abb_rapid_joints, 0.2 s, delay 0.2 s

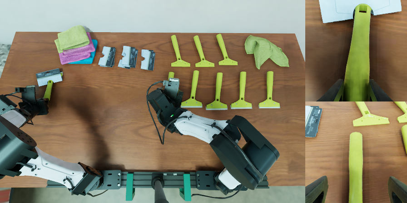R joints 44 105 48 9 43 36, 376 -51 83, 82 -15 -55, -17 -99 3, 65. L joints 49 115 58 0 30 37, 337 535 31, 68 5 -73, 9 -100 2, 26. Camera 64 34 794, 34 -1 -94, 0 -100 1
T_ROB_R: MoveAbsJ [43.8,105.3,48.5,9.0,42.8,35.5], vmax, fine, tool0;
T_ROB_R: g_MoveTo 65.0;
T_ROB_L: MoveAbsJ [49.2,115.2,58.1,0.3,30.3,36.6], vmax, fine, tool0;
T_ROB_L: g_MoveTo 25.8;

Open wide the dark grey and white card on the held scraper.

T_ROB_R: g_MoveTo 65.6;
T_ROB_L: MoveAbsJ [47.9,104.4,62.1,-17.2,31.8,40.9], vmax, fine, tool0;
T_ROB_L: g_MoveTo 0.0;
